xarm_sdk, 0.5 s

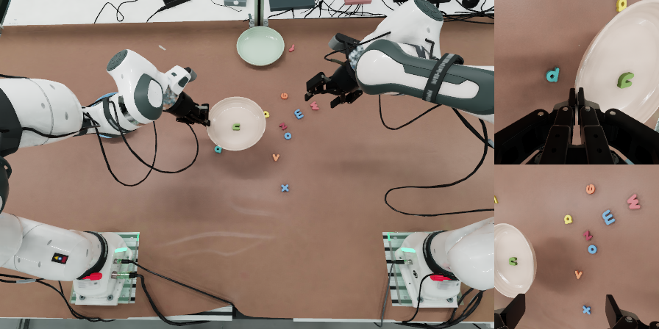R 415 -166 272, -1 43 -90, -3 -90 -43, 89. L 411 182 159, -2 -47 -88, 0 -88 47, 5. Camera -42 22 1037, 33 3 -94, 0 -100 -3
right.set_servo_cartesian([414.9, -165.7, 272.4, -154.8, 1.3, -1.4])
right.set_gripper_position(850)
left.set_servo_cartesian([411.3, 181.8, 159.3, 151.9, 0.8, -0.8])
left.set_gripper_position(52)

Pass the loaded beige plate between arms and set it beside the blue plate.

right.set_servo_cartesian([408.5, -197.8, 295.2, -155.6, 0.3, -1.2])
right.set_gripper_position(849)
left.set_servo_cartesian([400.4, 252.5, 165.2, 151.6, 0.0, -1.1])
left.set_gripper_position(2)
